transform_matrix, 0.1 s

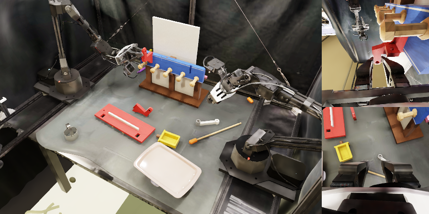R 64 -266 214, 18 55 -82, 96 -28 2, 24. L 175 117 248, 0 -97 26, 100 0 0, 20. Camera -682 -461 855, 64 36 -68, 49 -87 0
right matrix: 0.217 0.959 0.183 0.064 0.786 -0.283 0.550 -0.266 0.579 0.024 -0.815 0.214; gripper: 0.024
left matrix: -0.003 1.000 -0.004 0.175 -0.260 -0.005 -0.966 0.117 -0.966 -0.002 0.260 0.248; gripper: 0.020

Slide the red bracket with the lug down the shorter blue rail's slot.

right matrix: 0.215 0.959 0.183 0.064 0.785 -0.281 0.551 -0.266 0.580 0.025 -0.814 0.214; gripper: 0.025
left matrix: -0.004 1.000 -0.006 0.174 -0.259 -0.007 -0.966 0.116 -0.966 -0.003 0.259 0.241; gripper: 0.000
